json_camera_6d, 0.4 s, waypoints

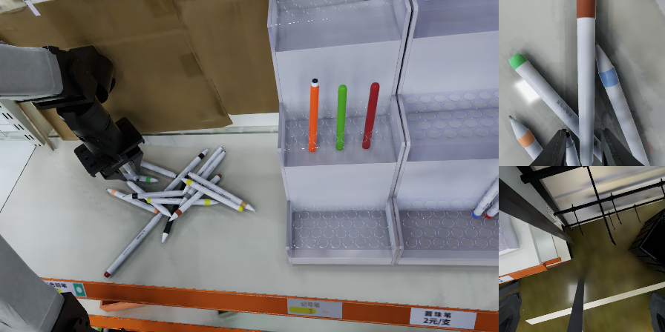R 452 43 178, 32 14 94, 91 24 -34, 90. L -223 9 695, 13 52 85, 77 -59 25, 23. Camera 550, -18 -56 -81
{"right": {"position": [0.452, 0.043, 0.178], "rotation": [0.274, -0.960, 0.055, 0.909, 0.240, -0.342], "gripper": 0.090}, "left": {"position": [-0.223, 0.009, 0.695], "rotation": [-0.629, -0.618, 0.472, 0.767, -0.591, 0.248], "gripper": 0.023}}

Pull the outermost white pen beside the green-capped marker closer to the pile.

{"right": {"position": [0.452, 0.043, 0.178], "rotation": [0.274, -0.960, 0.054, 0.909, 0.241, -0.340], "gripper": 0.090}, "left": {"position": [-0.223, 0.009, 0.695], "rotation": [-0.629, -0.618, 0.472, 0.767, -0.592, 0.247], "gripper": 0.002}}
